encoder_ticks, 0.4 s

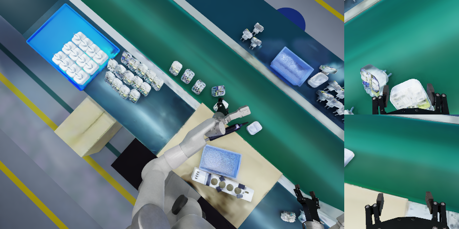R joints -5 13 24 -116 -14 55 53, 460 -328 176, 77 23 -60, 26 -97 -3, 71. L joints -17 12 17 -84 10 52 -9, 580 208 60, 73 2 -69, -29 -89 -34, 67. Camera 273 351 916, 8 6 -100, 65 -76 0
1996,2200,2320,731,1887,2678,2656,71,1857,2182,2240,1092,2164,2638,1949,67

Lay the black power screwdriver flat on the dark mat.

1996,2200,2320,731,1887,2678,2656,71,1859,2173,2229,1093,2187,2637,1933,71
